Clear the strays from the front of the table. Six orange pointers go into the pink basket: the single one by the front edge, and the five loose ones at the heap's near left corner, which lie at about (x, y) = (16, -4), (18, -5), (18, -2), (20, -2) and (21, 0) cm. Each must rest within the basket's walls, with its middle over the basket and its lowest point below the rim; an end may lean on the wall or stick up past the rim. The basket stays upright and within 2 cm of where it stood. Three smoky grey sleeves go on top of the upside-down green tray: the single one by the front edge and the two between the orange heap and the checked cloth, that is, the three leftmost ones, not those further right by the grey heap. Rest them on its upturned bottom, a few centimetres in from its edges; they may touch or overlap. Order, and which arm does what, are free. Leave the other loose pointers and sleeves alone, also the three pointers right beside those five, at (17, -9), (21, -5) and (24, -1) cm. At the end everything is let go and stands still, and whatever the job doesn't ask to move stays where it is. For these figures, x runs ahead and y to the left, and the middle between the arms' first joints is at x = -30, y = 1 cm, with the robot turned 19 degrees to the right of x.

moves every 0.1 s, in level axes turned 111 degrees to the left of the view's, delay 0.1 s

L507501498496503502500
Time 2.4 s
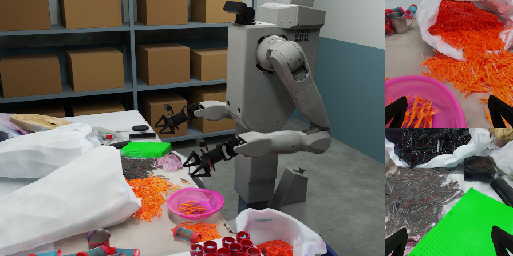C566 R578651323500537593600499500089e573639164 L452652325499537593600499502090e457640167

R505500500 L513502495492506503495
R504500500 L530503490485513506481
R503500500 L540505487479518509483
L548509486474522512476
L540519483479524513483
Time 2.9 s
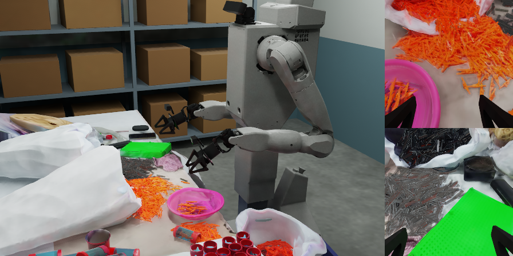C566 R578651323500537593600499500089e573639164 L466656319512562578598505480064e447640171

L528507494482515510493e319453605
L534517488474518512486e302426654
L542530481464524517486e304402703
L544540475457529522488e320387731
L534555467451531529495e338369750
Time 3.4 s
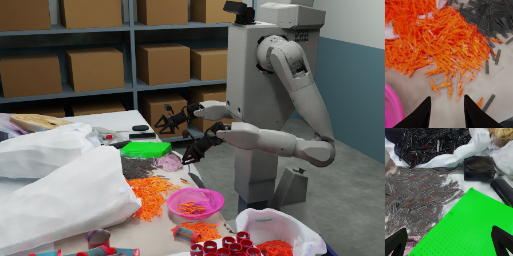C566 R578651323500537593600499500089e573639164 L486654321527567569592504460034e423639190

L519570460447532534500e354358752
L504585454443532539500e369347753
L486590453444530542500e378338746
L468595454445528545500e387335736
L452596455447524546500e394338718
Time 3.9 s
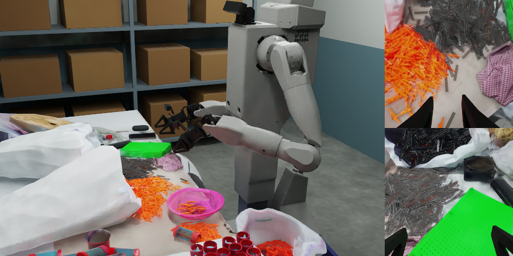C566 R578651323500537593600499500089e573639164 L508651321543569558582497444031e412636213

L438596457450521547500e401342700
L425594460453517547500e407346683
L413592464456514547500e413351666
L404589468459510547500e418357650
L396586473461507546500e424363634
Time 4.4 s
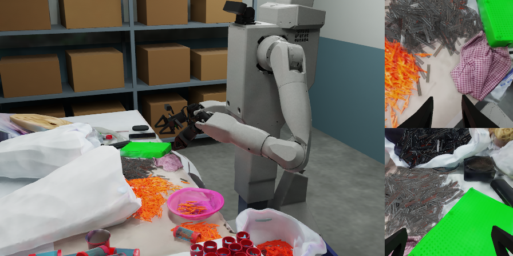C566 R578651323500537593600499500089e573639164 L520655316547576544573494432031e404629233

L391581477464504545500e430371620
L389576482467502543500e436379605
L388570486470500541500e442388591
L390562490474498538500e448397578
L395554494477497534500e454407566
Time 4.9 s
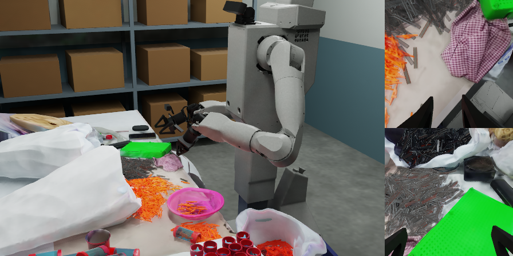C566 R578651323500537593600499500089e573639164 L517663311540587530568494427031e397617249

L402545497481496531500e460418555
L411536501484495526500e466429544
L423528503487495522500e472441534
L437519505491495517500e478453525
L452511507494496513500e484466517
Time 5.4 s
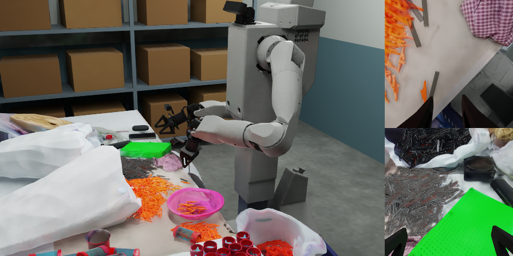C566 R578651323500537593600499500089e573639164 L500674309521596517569498428031e390604260

L470504508497497508500e490478510
L490497509
L502497505
L505499498
L504501497
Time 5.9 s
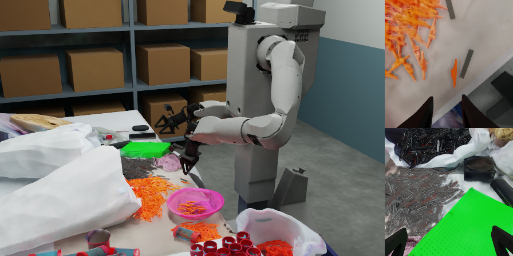C566 R578651323500537593600499500089e573639164 L491675312513598515571502430031e386596263

L503501498
L502501498
hold
hold
hold
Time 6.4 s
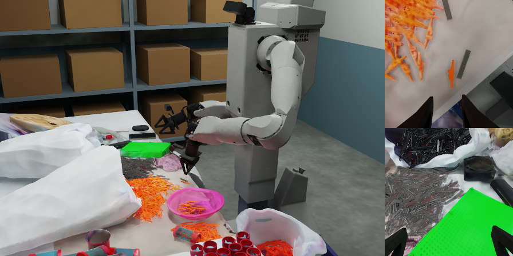C566 R578651323500537593600499500089e573639164 L492675311513598515571501430031e387597264

hold
L502507499
L504514497
L504517495500501500500e504495510
L503516495e503492512
L501510504
L501505513
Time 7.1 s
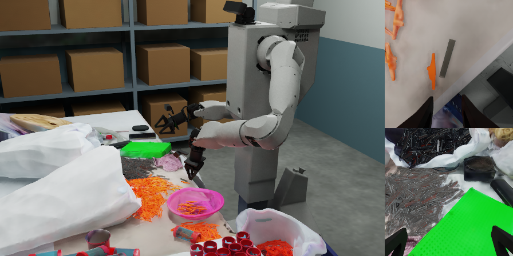C566 R578651323500537593600499500089e573639164 L493683306513598512570499429031e388597265

L500507506
L500508502
L499507500e501497504
L499506499e501496504
L499502501
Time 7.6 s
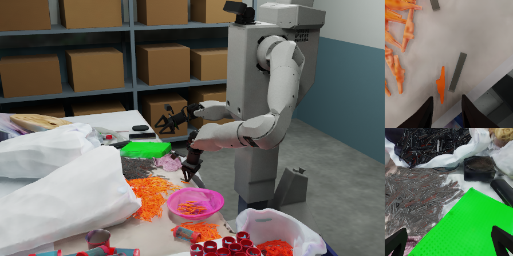C566 R578651323500537593600499500089e573639164 L493687307513598513570500429031e389597267

L500497507
L501497505
L500499503
L500499502
L500499502
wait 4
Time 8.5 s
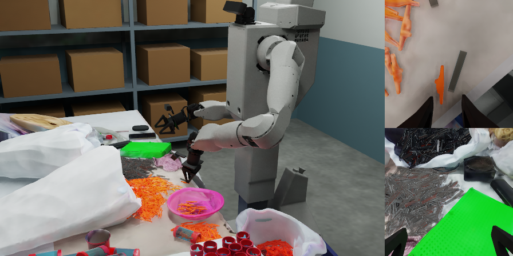C566 R578651323500537593600499500089e573639164 L493687309513598515570501429031e389597267

hold
L499501502
L498502503
L498503503
L498503503
L499502501
hold
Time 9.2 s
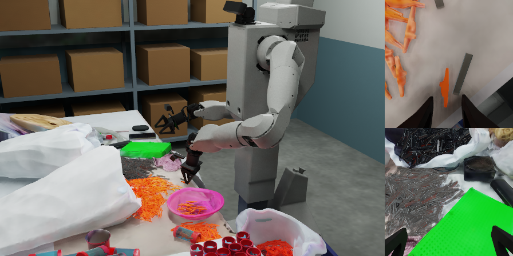C566 R578651323500537593600499500089e573639164 L493687310513598514571501429031e389596267

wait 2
L501501500
L501502500
L501503500
L500505500
L500505500
L500504499
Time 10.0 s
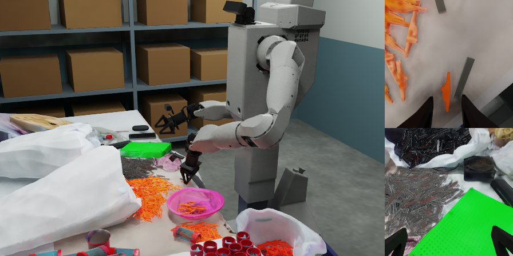C566 R578651323500537593600499500089e573639164 L493688311514598515571501429031e390597268

L500503498499501500469
L500503498499501500469
L499502499500500500485
L499502498500500500487
L498502498500500500487
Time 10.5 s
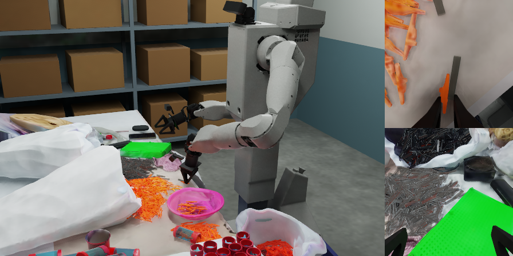C566 R578651323500537593600499500089e573639164 L494688311515598515570500429014e389596268

L499502498500500500487
L499502499
hold
L496491500
L493481501
L475466507500498501490
L459455514501496501490
L438458523502494501490
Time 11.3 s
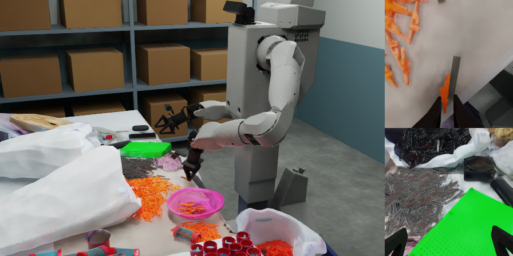C566 R578651323500537593600499500089e573639164 L487679310515598514571499430014e383591264

L427468523501493501490
L420481522501493501490
L417488521501493501490e467467461
L418497522501493501490e474474464
L421505521501494502490
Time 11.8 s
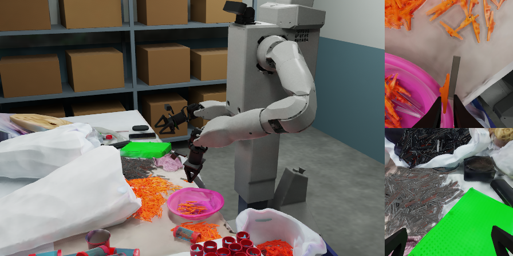C566 R578651323500537593600499500089e573639164 L453670320514598515577498436013e369576251

L439511517501495502490
L458513512501496501490
L479512506
L487510505500498500490
L495506503500499500514
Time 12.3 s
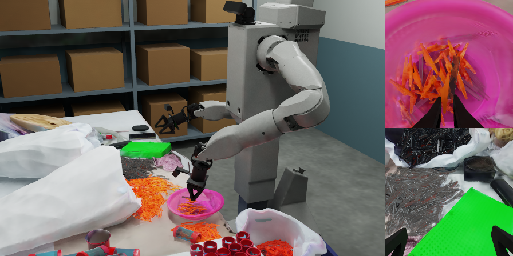C566 R578651323500537593600499500089e573639164 L432676326511598517581501442013e364571244

L500502502500500500512
L502501500500500499510
L502500500e500505497
hold
L501502498
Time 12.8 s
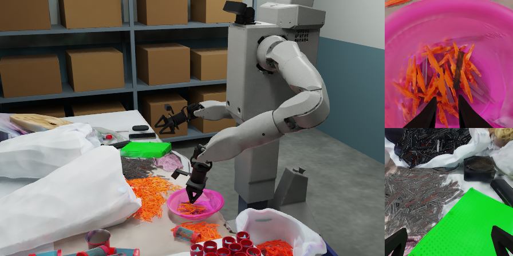C566 R578651323500537593600499500089e573639164 L432676327512598518582500442024e364572243

L500502497
L501497503
L501496504
hold
hold
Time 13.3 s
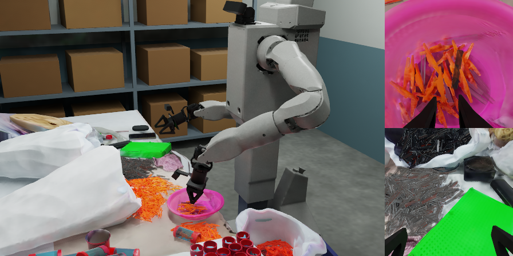C566 R578651323500537593600499500089e573639164 L432677326512598517581500442024e365573244

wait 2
L508498507499504502500
L516495513497509503500
L528496521496512503493
L532496528497513504493
L523502521498510503500
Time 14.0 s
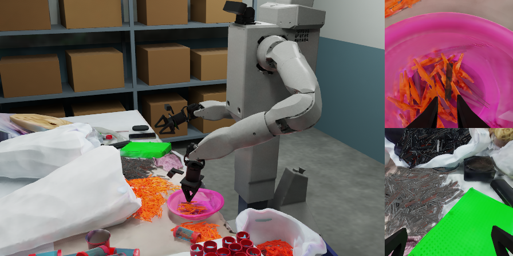C566 R578651323500537593600499500089e573639164 L439677331508599510573501432017e368574252

L515506513498508502500e514496529
L505502514501504502500
L501500508
hold
hold
